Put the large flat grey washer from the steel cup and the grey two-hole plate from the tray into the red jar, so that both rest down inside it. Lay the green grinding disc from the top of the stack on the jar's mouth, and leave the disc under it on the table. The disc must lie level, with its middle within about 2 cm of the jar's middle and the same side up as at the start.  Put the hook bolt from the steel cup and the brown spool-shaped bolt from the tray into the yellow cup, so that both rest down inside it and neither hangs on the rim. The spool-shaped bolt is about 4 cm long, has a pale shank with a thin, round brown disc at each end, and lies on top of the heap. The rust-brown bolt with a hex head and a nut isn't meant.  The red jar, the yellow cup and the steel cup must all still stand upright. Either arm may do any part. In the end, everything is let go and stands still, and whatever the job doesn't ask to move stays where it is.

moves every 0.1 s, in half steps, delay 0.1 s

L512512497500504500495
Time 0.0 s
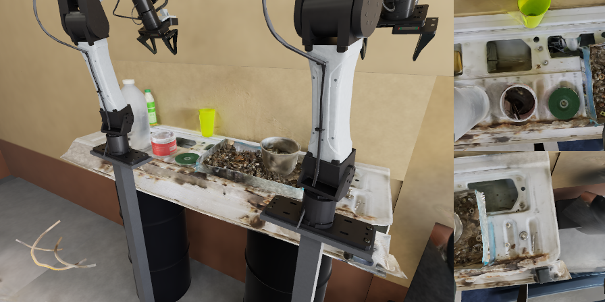C523 R589511409527587541583501444098 L441512509524589540584501446098

L523524492500510500495
L553554482501522497484
L577568475506530495486
L597578472511538490478
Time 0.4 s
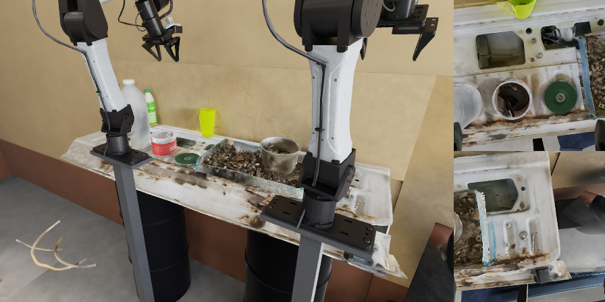C523 R589511409527587541583501444098 L445521506525591533580500440084

L609578477514540487485
L615578486515540484485
L621578485516540482492
L624576486515542480500
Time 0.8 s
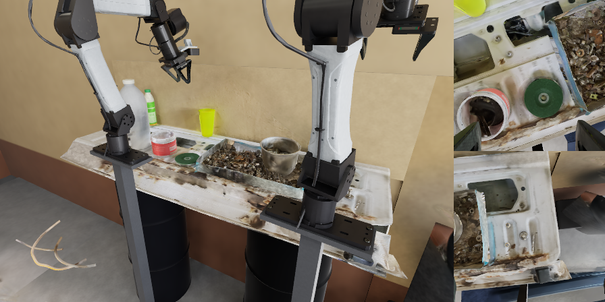C523 R589511409527587541583501444098 L460539498531591526565499424061

L627580484513542481500
L630584485513544481500
L633586482511544481500
L634586479510546480500
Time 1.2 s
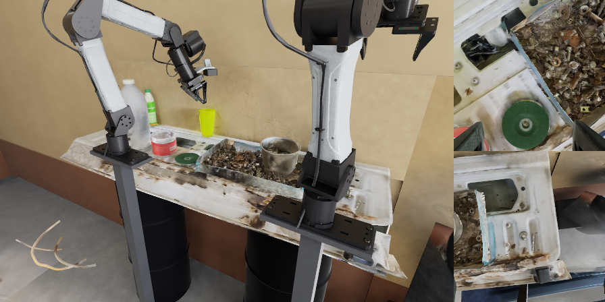C523 R589511409527587541583501444098 L476556492539590519546499411059

L636582478509546478500
L635584476509548478500
L636584474508548479500
L632582471508548479500
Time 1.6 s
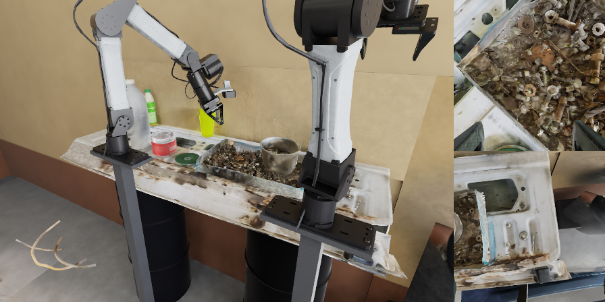C523 R589511409527587541583501444098 L493574487544589510524499403059

L631580469506548480500
L624558477507542477500
L618540484506538475500
L593516491506530475500
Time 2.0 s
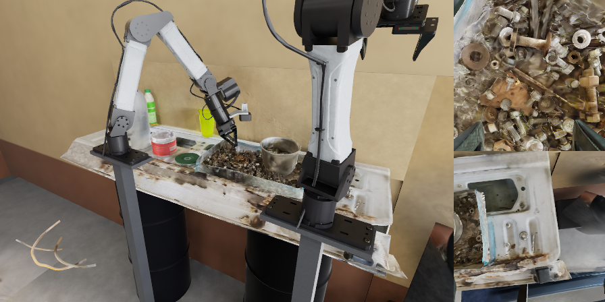C523 R589511409527587541583501444098 L506591481545589500505498400059

L572504493504522480500
L550492494503516483500
L538488496500510487500
L529488495499508489500
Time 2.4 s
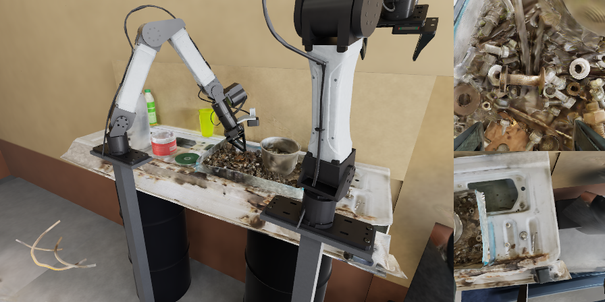C523 R589511409527587541583501444098 L515595480550586497494500400059

L525490497500506491500
L524490495498506492500
L522490496498506492500
L520492495499506494500
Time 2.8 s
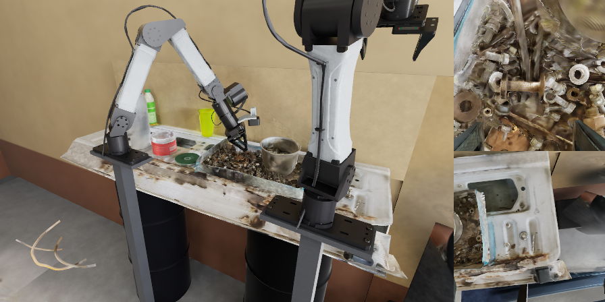C523 R589511409527587541583501444098 L517595480552585497493501400059

L512496497
L505498497
hold
hold
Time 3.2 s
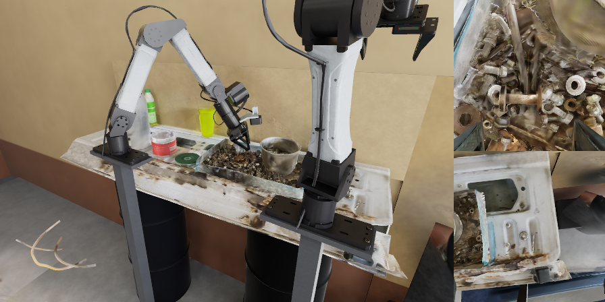C523 R589511409527587541583501444098 L519594479554584496491501400059

hold
L504510503
L507518506
L513538509500502500500
L519550511500504500500
L519548509
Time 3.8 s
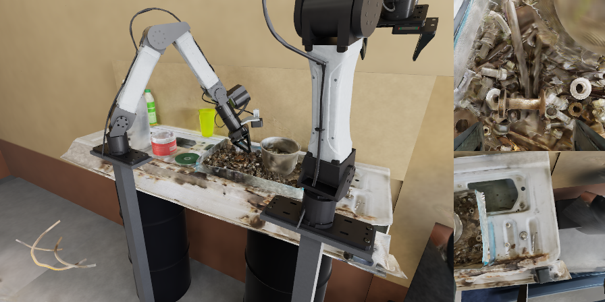C523 R589511409527587541583501444098 L520597480554584495490500400059

L516540506
L513524505
L513516505
L511510504
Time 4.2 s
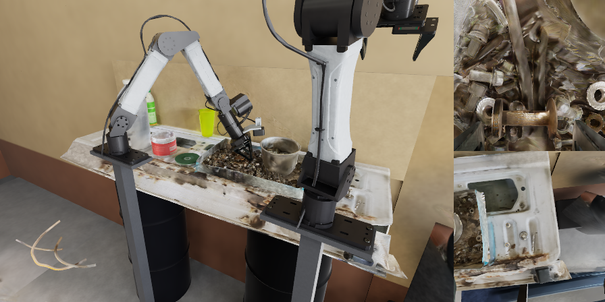C523 R589511409527587541583501444098 L522605480552585494489500401059

L507508501
L504506500
L502502499
L502502499500500500493
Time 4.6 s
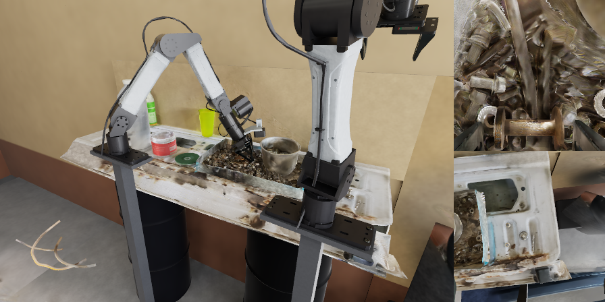C523 R589511409527587541583501444098 L523606481554584494488501401059

L500502500500500500493
L500502500500500500486
L500502500500500500486
L499502498500500500486
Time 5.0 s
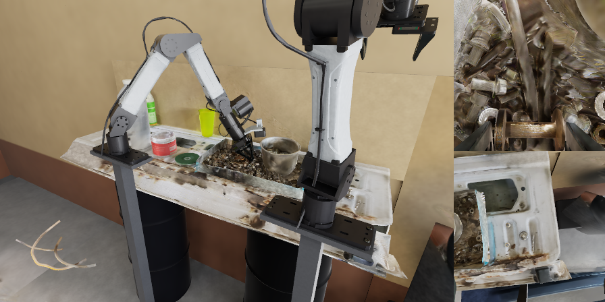C523 R589511409527587541583501444098 L523606481554584494488501401044

L499502498500500500486
L498502501500500500486
L498502501500500500486
L497502499500500500493
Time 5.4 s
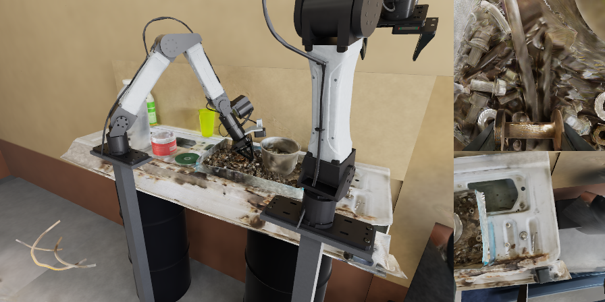C523 R589511409527587541583501444098 L523606481554584494488501401038

L497502499500500500493
L497502499498500501493
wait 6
L500496500
L500492500500500500490
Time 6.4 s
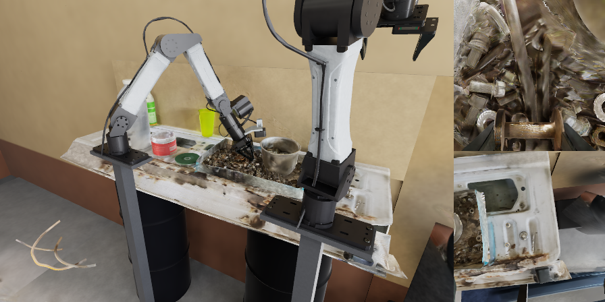C523 R589511409527587541583501444098 L524606481554584494488500401038

L504476500501500497490
L507458501502500495490
L500428509502496495490
L493398519502492495490
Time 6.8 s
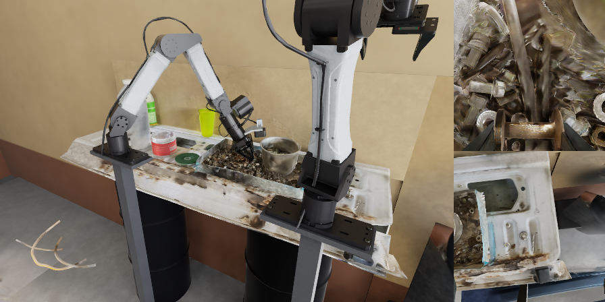C523 R589511409527587541583501444098 L523606480554584494488500401038

L466386554504472489490
L438394589505454487490
L409420616504438489490
L403434627506432490490
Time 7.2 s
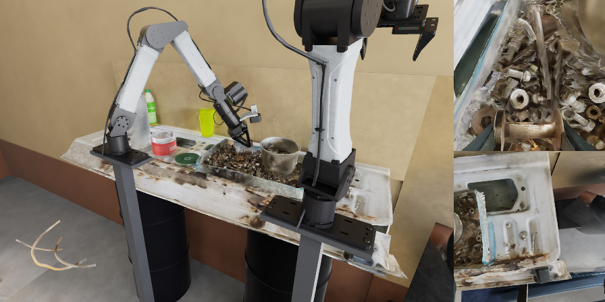C523 R589511409527587541583501444098 L517593487558582500500500400038

L408432629510432489490
L415422629513432485490
L415416633516430483490
L413418634516430483490
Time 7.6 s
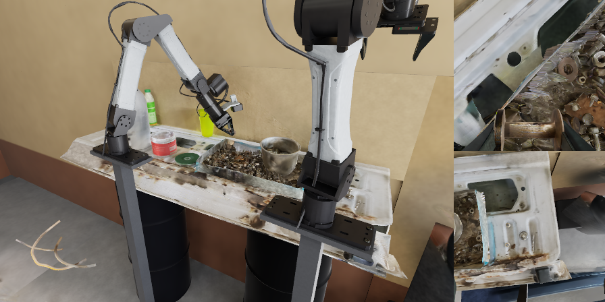C523 R589511409527587541583501444098 L501587506556581519533500405038

L407420632516430486490
L405422631516430486490
L404422629514430487490
L405418627516432486490
